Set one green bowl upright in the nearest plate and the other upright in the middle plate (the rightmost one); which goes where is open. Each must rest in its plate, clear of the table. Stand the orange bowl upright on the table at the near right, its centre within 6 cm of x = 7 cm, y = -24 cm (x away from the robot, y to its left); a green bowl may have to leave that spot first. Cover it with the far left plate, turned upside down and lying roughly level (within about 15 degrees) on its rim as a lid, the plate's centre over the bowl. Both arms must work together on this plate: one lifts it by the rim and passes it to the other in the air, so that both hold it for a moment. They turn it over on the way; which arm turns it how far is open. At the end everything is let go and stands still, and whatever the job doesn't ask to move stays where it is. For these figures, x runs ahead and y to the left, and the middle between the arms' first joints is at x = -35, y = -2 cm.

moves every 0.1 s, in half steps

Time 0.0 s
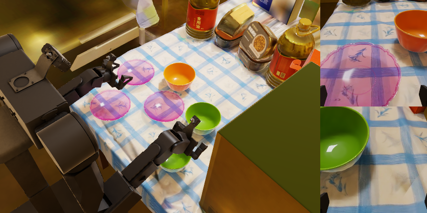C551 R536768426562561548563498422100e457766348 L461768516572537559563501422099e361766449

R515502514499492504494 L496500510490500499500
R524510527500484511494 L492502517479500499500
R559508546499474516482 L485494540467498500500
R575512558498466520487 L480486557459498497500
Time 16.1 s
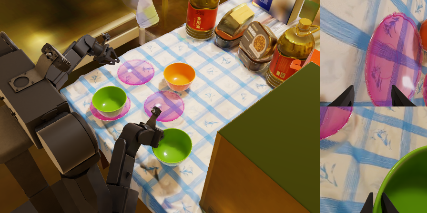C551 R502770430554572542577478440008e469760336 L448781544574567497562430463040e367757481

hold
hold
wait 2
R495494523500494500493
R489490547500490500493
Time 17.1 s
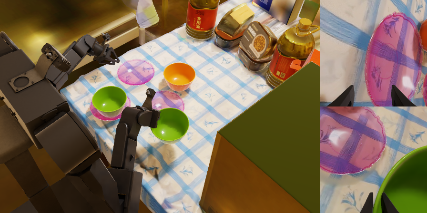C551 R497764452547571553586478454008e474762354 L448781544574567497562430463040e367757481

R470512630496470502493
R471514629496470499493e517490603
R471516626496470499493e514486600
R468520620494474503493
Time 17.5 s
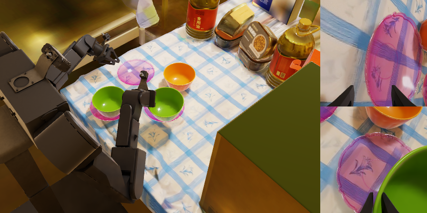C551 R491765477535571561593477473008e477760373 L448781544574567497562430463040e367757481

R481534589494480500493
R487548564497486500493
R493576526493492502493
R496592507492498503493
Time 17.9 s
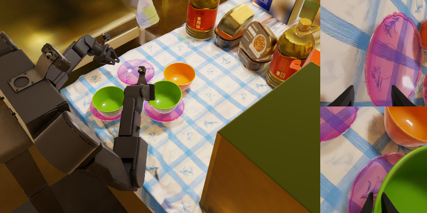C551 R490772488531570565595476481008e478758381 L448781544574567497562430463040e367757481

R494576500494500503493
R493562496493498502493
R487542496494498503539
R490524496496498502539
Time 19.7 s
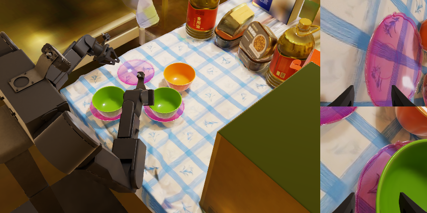C551 R487777486529574561596477483045e478758380 L448781544574567497562430463040e367757481

R487410496507496498500
R511436529506490500500
R534464558506486500500
R570486595504486496500
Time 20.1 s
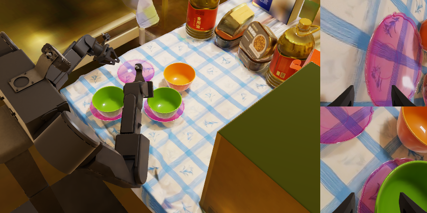C551 R487770492523572565597477491045e482754385 L448781544574567497562430463040e367757481

R578504616500482497500
R583514620496484499500
R585516614494486500500
R567518584496490502500
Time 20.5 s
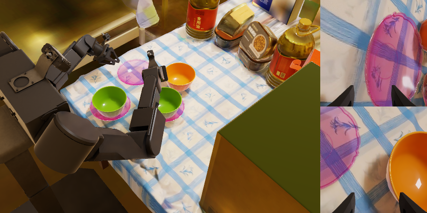C551 R500771515514571569597476506045e492740403 L448781544574567497562430463040e367757481

R553518557494496500500
R529510524e518456533
R510506509e511476515
R504498501
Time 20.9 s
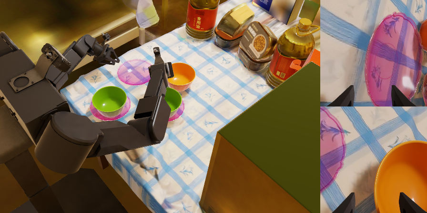C551 R504773520512573567597477507045e495733410 L448781544574567497562430463040e367757481

R506492503
R506492503
R507492501
R507492501
R507492501
R507492501
R504494501
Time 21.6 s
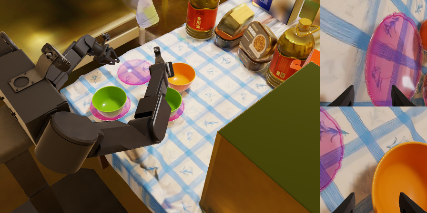C551 R505773520512573568597477507045e495732410 L448781544574567497562430463040e367757481

hold
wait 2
R502514507 L508512500
R505530515 L518524501
R508550518496500502500 L527536497497500503490
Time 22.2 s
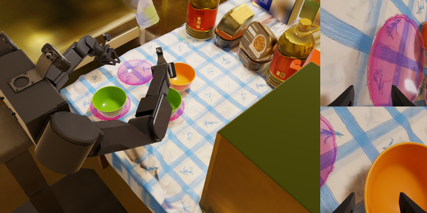C551 R507775522512571569597477506045e495731412 L449783545574567498562431463038e368756482

R498556523 L532542494497500503490e515494514
R497550521 L532538492497502500491e515496511
R501546514 L525538488
R500532506 L513522498
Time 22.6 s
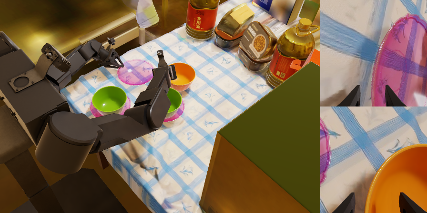C551 R508782526511572569597478506045e493726419 L453789545574568497562431463027e370755484

R497518500 L511510494
R493506502 L508506491
R490500505 L508504491
R490500505501496499460 L508504491500500500473
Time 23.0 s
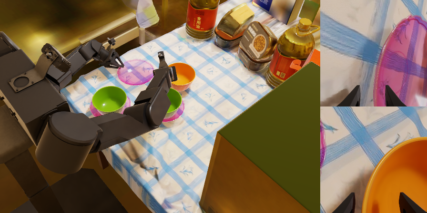C551 R508784525512572568597478506039e492725420 L453790545573568498563431463020e370755484

R490500505500496500460 L508504491500500500473
R493502502499498499469 L508504491499502499487
R497500503499500499489 L505506491
R494502500500498500493 L505508491
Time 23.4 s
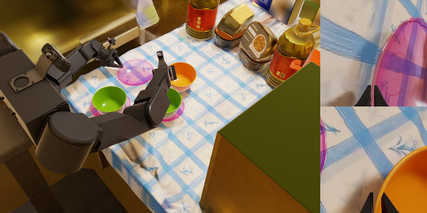C551 R508784526511572568597478508008e492725420 L454789545574568498562431463003e370755484

R494502500500498500493 L504508493
R499502499500500500493 L503506494
R499484499 L500488497
R497466500 L500472497
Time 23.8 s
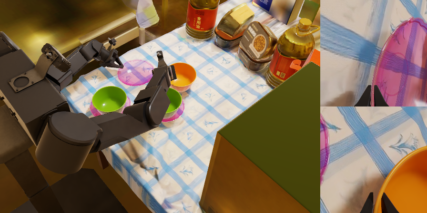C551 R507783526512574566597477508008e492725420 L454789544573568497563431465003e371756484

R500436506 L501442499
R506422503e529494478 L502418504
R509428502507500501493e529492480 L502418510508500497498e482486519
R508448500504498496493 L501430514508498497498e478482524
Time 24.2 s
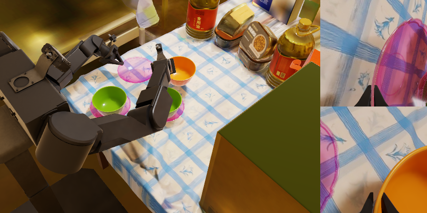C551 R506773526510574567597479509008e495725417 L456781542573568494563430467003e371755484

R507464504 L494452516510502498498
R507474504 L490466520510500498498
R511482502 L491476516507500498498
R511484500 L492478514507500498498
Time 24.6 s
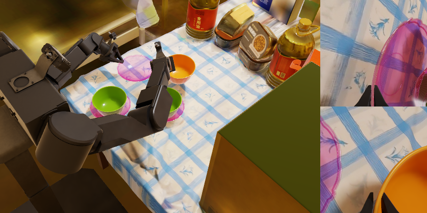C551 R505771526510573567597478509008e496725417 L456778542573568495563430465003e369754486

R511486500 L491478516507500498498
R513486501 L491478516506500500498
R510490501 L492482514
R506494500 L498488509
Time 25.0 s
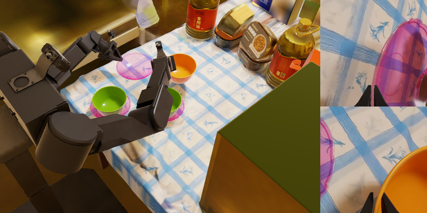C551 R506770526511573567597477509008e496724416 L454776544573569497563431464003e368754487

L502492504
L500494503
L500494503
L500496503
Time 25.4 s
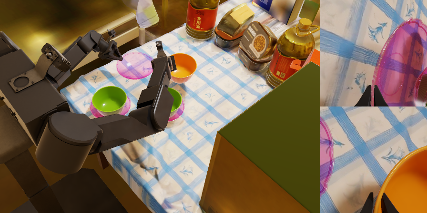C551 R507770526511573568597477509008e497724416 L455776544573568497563431463003e368753487

hold
hold
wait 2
R515496481500504500493 L508482491505502494498
R528490463500510500493 L518462481512506490498
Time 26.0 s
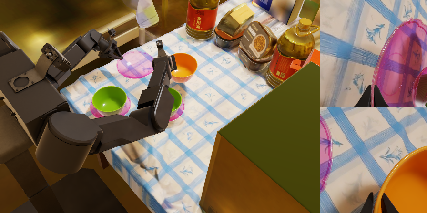C551 R509767525513573567597476507008e498725414 L456773544574567498561431461003e369753487

R551482433501518501493 L534430460522514482498
R556486410500522503493 L545414449527518479498e493504493
R549488390501526501493 L552410434530522476498e494504492
R541482388506528500493 L552422426532526477498
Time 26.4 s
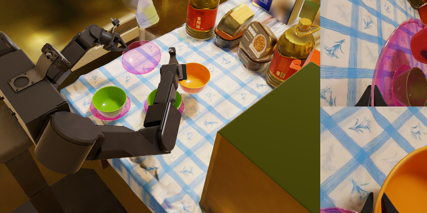C551 R522765506525574563597477489008e502734398 L465753537584554502544433440003e369753487

R516482385507530498493 L545436436531522475498
R501488381504532498493 L547452437531522475498
R479496381504532501493 L547476434530524476498
R472502379506536500493 L547492434527524476498
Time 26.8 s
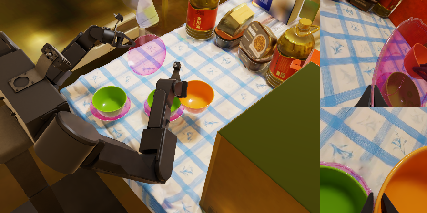C551 R523764481541573554590476463008e499745378 L474739528593536500520447418003e370753487

R464506380506536500493 L543508442526522478498
R460510379503534500493 L542518446526522481498
R464510380503534500493 L542524449525520482498
R468508381503536500493 L543520450525520479498
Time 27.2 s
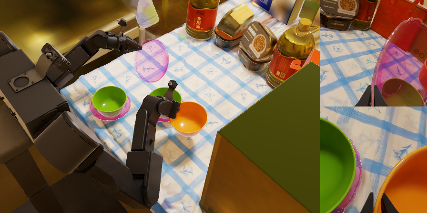C551 R518767457555572542576476440008e489755363 L481736518598519492499468405003e371754487

R475526401501528501493 L546514450526522478498
R476542423501518501493 L549510453527522479498
R488562445500512500493e447522451 L552498458527520476498
R491574459e452518458 L551496457527522476498
